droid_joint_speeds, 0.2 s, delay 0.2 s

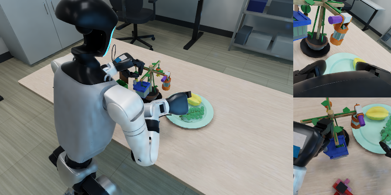R joints -19 -22 20 -41 -9 65 -41, 299 -120 151, 66 62 -42, 75 -56 36, 51, tips -36 53 135, -38 111 127, -59 42 53. L joints -17 32 -21 -40 62 21 -3, 273 68 195, 38 -50 -78, 66 -43 61, 0, tips 22 82 114, 22 89 116, 54 44 49. Camera -220 -413 694, 55 48 -68, 66 -75 0

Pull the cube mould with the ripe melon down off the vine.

[0.09, -0.16, -0.20, 0.24, 0.30, -0.49, 0.39, 0.37, -0.001, -0.005, 0.000, 0.000, 0.000, 0.000, 0.000, 0.000, 0.000, -0.01, -0.05, 0.16, -0.22, -0.24, 0.18, -0.32, 0.86, 0.000, 0.000, 0.000, 0.000, 0.000, 0.000, 0.000, 0.000, 0.000]
